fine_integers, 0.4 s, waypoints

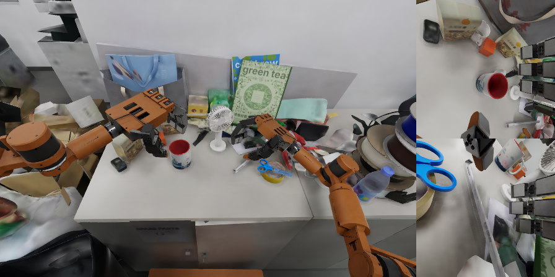R 607 -152 52, -31 50 -81, -94 -4 34, 67, tips -132 -48 136, -169 -123 131, -145 -151 130, -125 -178 106. L 533 146 171, -11 3 -99, 99 11 -10, 92, tips -133 47 138, -184 152 124, -160 181 123, -132 205 111. Base. Head 0 46. Camera 85 1 664, 69 0 -72, 1 -100 1
60708,-15185,5156,-19786,20924,9127,6655,-13189,-4771,13591,-16886,-12268,13140,-14456,-15088,12958,-12490,-17799,10647,53328,14571,17075,-20276,-22640,738,9225,-13287,4683,13801,-18448,15214,12382,-15954,18113,12278,-13160,20517,11132,0,0,0,2,8031

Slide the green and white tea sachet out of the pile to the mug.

60321,-15047,5050,-19805,21051,9210,6590,-13176,-4865,13523,-16865,-12253,13145,-14394,-15038,12967,-12490,-17799,10647,53330,14555,17096,-20275,-22646,764,9208,-13288,4565,13877,-18467,15229,12369,-15881,18050,12317,-13224,20577,11090,-1,1,-3,3,8020
